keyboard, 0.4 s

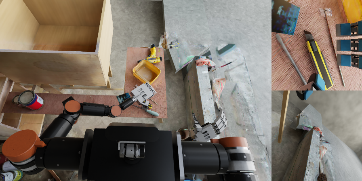R 482 1047 312, 1 60 80, -100 -1 2, 142, tips -102 -34 149, -164 -200 127, -135 -219 125, -105 -237 123. L 93 1063 427, -12 99 4, 36 0 93, 41, tips -101 64 137, -101 119 137, -74 133 135, -44 143 127. Camera 1111, 2 90 43, 100 -2 0

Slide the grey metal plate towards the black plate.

L> r11 z2
